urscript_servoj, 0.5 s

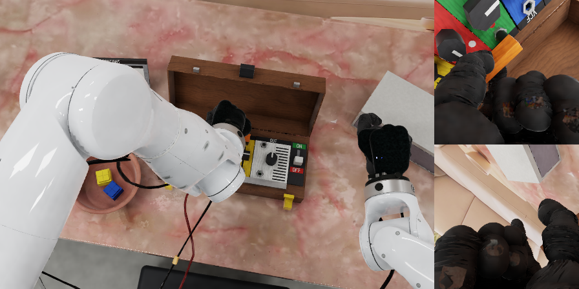R joints -60 -18 17 -116 -69 47 7, 468 -288 185, 54 3 -84, -84 -4 -54, 32, tips 9 -123 200, 6 -169 199, 8 -122 129, 21 -120 123, 31 -118 111. L joints -11 -104 67 -88 -57 45 25, 472 15 76, 3 1 -100, 100 0 3, 10, tips 0 129 184, -4 157 186, -1 122 126, 9 123 120, 18 125 101. Camera 85 -24 957, 38 6 -93, 15 -99 0
servoj([-1.0480, -0.3080, 0.2884, -2.0194, -1.2021, 0.8132, 0.1249]) # right
rq_move(170) # right
set_thumb([0.009, -0.123, 0.200]) # right
set_index([0.006, -0.169, 0.199]) # right
set_middle([0.008, -0.122, 0.129]) # right
set_ring([0.021, -0.120, 0.123]) # right
set_little([0.031, -0.118, 0.111]) # right
servoj([-0.1851, -1.8161, 1.1707, -1.5397, -0.9861, 0.7832, 0.4324]) # left
rq_move(229) # left
set_thumb([0.000, 0.129, 0.184]) # left
set_index([-0.004, 0.157, 0.186]) # left
set_middle([-0.001, 0.122, 0.126]) # left
set_ring([0.009, 0.123, 0.120]) # left
set_little([0.018, 0.125, 0.101]) # left

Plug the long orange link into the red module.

rq_move(163) # right
set_thumb([0.010, -0.124, 0.199]) # right
servoj([-0.2026, -1.8162, 1.1687, -1.5550, -0.9902, 0.7854, 0.4335]) # left
rq_move(190) # left
set_thumb([-0.005, 0.125, 0.187]) # left
set_index([-0.007, 0.162, 0.190]) # left
set_little([0.018, 0.125, 0.100]) # left
